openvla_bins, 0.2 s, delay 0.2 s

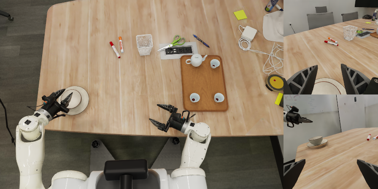R 75 103 1202, -89 -38 24, 45 -75 48, 89. L -381 -7 1146, 45 -63 63, 87 46 -16, 41. Camera 1266, 0 -36 -93

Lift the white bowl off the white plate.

128 128 128 128 128 128 253 112 132 143 113 128 129 112
